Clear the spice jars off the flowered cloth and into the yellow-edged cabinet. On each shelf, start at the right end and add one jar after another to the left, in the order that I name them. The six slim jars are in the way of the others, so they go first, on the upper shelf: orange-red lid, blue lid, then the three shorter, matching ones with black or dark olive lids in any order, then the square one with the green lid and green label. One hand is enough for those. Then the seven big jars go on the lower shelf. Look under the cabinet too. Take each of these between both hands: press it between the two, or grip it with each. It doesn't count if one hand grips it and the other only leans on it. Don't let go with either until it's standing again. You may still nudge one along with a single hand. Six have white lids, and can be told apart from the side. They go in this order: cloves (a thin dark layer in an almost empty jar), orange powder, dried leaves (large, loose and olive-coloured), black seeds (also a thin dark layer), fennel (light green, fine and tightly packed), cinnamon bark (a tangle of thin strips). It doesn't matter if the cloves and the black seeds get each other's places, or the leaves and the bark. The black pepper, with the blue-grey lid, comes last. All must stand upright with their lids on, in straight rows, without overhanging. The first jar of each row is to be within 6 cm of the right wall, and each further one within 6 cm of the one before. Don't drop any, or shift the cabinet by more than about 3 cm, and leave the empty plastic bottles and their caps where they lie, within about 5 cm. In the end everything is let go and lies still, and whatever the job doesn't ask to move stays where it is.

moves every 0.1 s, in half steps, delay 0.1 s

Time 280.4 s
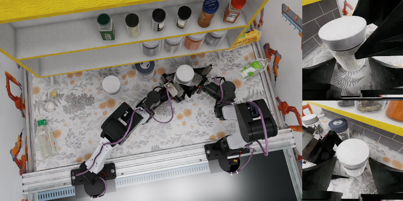C578 R542761336419507559559508580091 L540775335577501564563514424094

hold
hold
hold
hold
hold
hold
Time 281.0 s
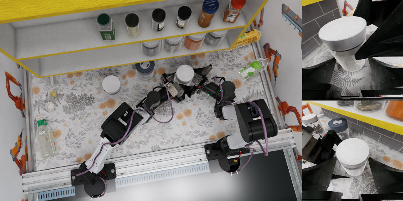C578 R542761336419507559559508580091 L540775335577501564563514424094

hold
R498498501500500500475 L500498500500500500473
R498498501500500500475 L500498500500500500473
R500498500500500500484 L500498500500500500483
R499498498500498500486 L500498500500500500485
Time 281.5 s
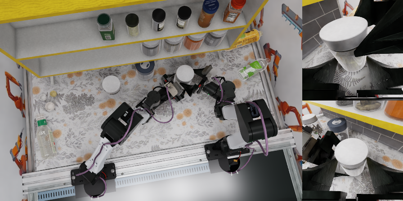C578 R542761336420508559560508580081 L540775335577501564563514424083

R499498498500498500486 L500498500500500500485
R497498497500498500486 L500498500500500500485
hold
R499478498 L499480498
R500456497 L500460497
R494428474504502505490 L493430475
R485402450509502511490 L483404451503502500490
R471396433516502516490 L466400437
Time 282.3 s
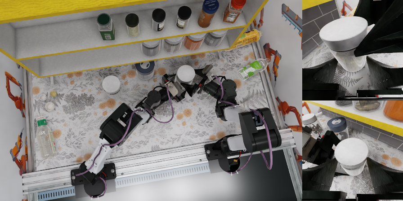C578 R542758334421511560561510579081 L540772333578502563562513423083

R463410427517502517490 L460414429506502498490
R463430430514502517490 L459434431
R446420444515504519490 L444424445502504496490
R430396456521504522490 L427400459505504493490
R417372478524506527490 L414376477508506491490
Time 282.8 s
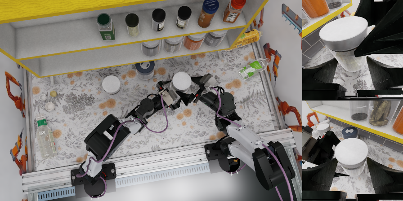C578 R535747322422506562563510577081 L532761321579503562561514422083

R410352494527506530490 L410358491511508488490
R406348499528506531490 L404352496513510484490
R401358496528506531490 L398362493513510484490
R402386495525504531490 L402390487510510487490
R410402494524504529490 L409406487510510487490
